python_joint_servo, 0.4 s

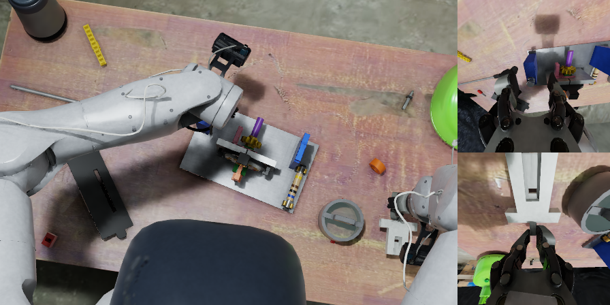R joints 25 -74 -104 -97 -108 11 -5, 308 -376 53, -2 4 -100, -2 100 4, 12. L joints 13 -71 -1 -82 16 42 -68, 459 55 162, 21 0 -98, -35 -93 -8, 55. Camera 181 -15 1303, 15 2 -99, 15 -99 0
right.servo_j([0.429, -1.285, -1.810, -1.693, -1.891, 0.192, -0.088])
right.gripper.move(0.012)
left.servo_j([0.225, -1.238, -0.024, -1.424, 0.276, 0.740, -1.194])
left.gripper.move(0.055)

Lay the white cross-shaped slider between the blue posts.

right.servo_j([0.554, -1.277, -1.772, -1.717, -1.791, 0.212, -0.227])
right.gripper.move(0.000)
left.servo_j([0.215, -1.194, 0.034, -1.598, 0.366, 0.798, -1.140])
left.gripper.move(0.056)
